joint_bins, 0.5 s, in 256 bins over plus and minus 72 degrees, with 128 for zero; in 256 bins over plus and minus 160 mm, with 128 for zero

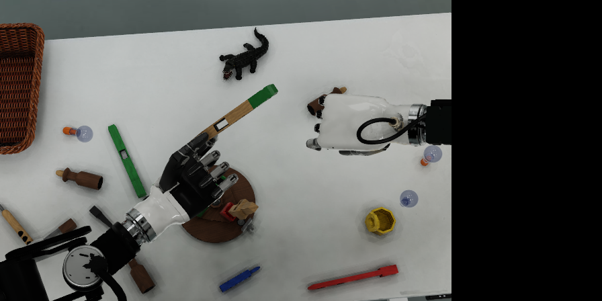R joints 74 -49 -8 81 -120 -17 32, 391 -183 180, -25 16 -95, 19 97 12, 30, tips -66 117 167, -74 171 184, -68 118 134, -87 121 123, -107 124 112. L joints -38 24 -10 -93 -39 -15 -18, 392 8 278, 58 -38 72, 48 -55 -68, 13, tips 29 117 189, 31 169 199, 38 127 148, 59 132 142, 80 135 135. Camera 102 10 931, 37 -3 -93, -9 -100 0

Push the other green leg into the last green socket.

131 128 124 128 130 126 127 98 128 128 128 128 128 128 128 128 128 128 128 128 128 128 128 111 124 134 168 175 105 131 0 128 128 128 128 128 128 128 128 128 128 128 128 128 128 128
